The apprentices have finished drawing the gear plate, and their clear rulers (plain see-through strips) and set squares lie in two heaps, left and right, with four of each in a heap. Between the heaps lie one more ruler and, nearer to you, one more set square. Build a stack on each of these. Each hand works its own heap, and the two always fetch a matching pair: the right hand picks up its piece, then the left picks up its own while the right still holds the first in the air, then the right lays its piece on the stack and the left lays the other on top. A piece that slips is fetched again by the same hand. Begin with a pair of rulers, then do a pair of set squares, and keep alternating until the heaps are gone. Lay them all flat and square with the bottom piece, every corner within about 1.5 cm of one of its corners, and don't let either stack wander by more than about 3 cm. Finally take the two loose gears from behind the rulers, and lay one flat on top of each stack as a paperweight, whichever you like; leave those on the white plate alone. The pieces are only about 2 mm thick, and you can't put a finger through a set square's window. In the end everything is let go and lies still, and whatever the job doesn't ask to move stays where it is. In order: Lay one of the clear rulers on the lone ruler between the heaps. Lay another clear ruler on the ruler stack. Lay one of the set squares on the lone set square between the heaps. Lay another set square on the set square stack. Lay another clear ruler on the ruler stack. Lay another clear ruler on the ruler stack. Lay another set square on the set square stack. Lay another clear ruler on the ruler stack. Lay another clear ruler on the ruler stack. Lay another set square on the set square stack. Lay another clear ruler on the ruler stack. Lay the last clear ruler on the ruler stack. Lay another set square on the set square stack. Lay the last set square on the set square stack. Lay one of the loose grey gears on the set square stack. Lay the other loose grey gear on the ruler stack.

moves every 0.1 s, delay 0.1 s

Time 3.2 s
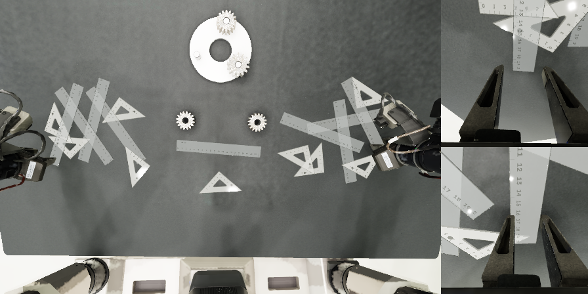C599 R599638228499600500587500549027 L404628226499600499592500460041

R500494499499501500488
R500482499
R500472500
R500466502
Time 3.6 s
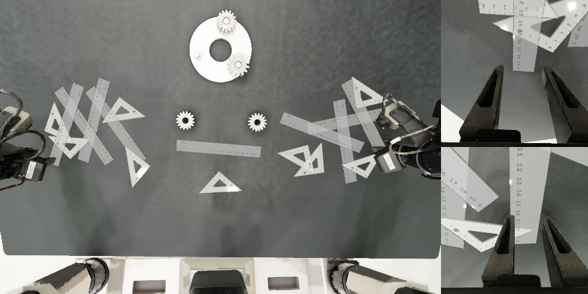C599 R599634227499600497587502549027 L404628226499600499592500460041

R500465503
R500474503
R500483502
R500492500
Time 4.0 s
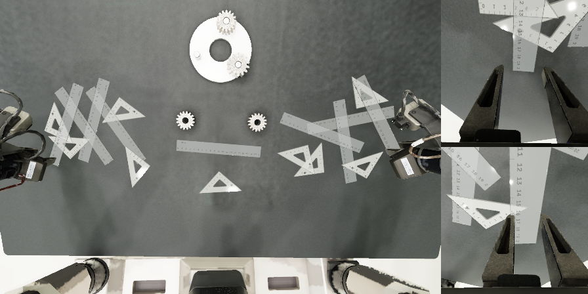C599 R599624228500600498587501549027 L404628226499600499592500460041

R500496500
R500498500
R500498501
R500498501
hold
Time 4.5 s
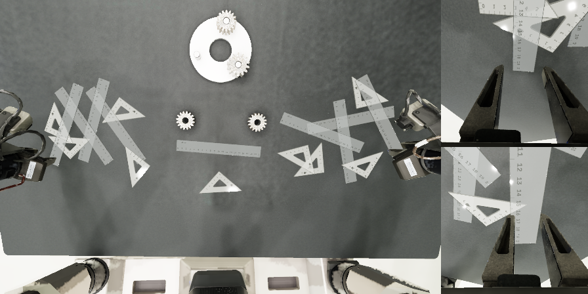C599 R599623228500600499587501549027 L404628226499600499592500460041

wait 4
R498500500501499500490 L501504500499500498500
R496500499 L501509501498500496500
R488500498500496499490 L501517500498500495500
R480501498500493500490 L500522500498500495500
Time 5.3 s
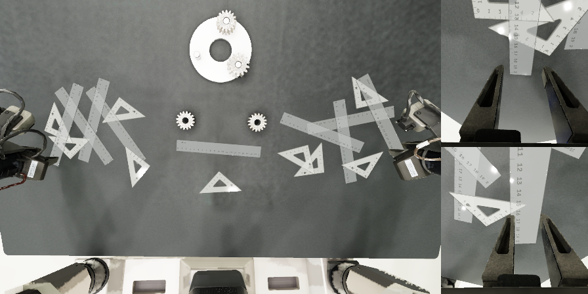C599 R599623228500600500587500550027 L405630227503600499591497460041

R465501498500488500490 L499520498498500497500
R455500497500484500490 L499517498
R444500497500480501490 L500510498
R441500496500479501490 L500506498
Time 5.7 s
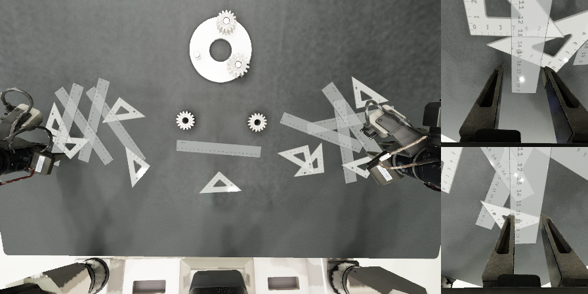C599 R585622227501600500577499564027 L405637227506600498591494459041

R438501495500478501490 L500504498499500500473
R438503496500479500490 L500503499499500500473
R436504495499478500490 L500502499499499500485
R436504495499478500490 L500501499499499499488
